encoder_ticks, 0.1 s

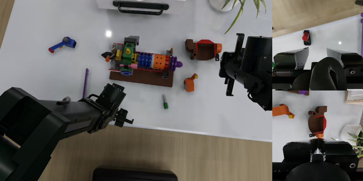R joints 2 107 63 -8 1 89, 461 -239 212, 56 3 -83, 82 2 56, 0. L joints -27 125 49 -2 -2 -11, 292 106 56, 16 -6 -99, 30 95 -1, 45. Camera 207 12 773, 24 2 -97, 7 -100 0
2071,3268,2766,1951,2062,3066,0,1735,3470,2603,2029,2022,1925,45

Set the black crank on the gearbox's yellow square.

2071,3268,2766,1951,2062,3066,0,1683,3506,2613,2055,2007,1865,46
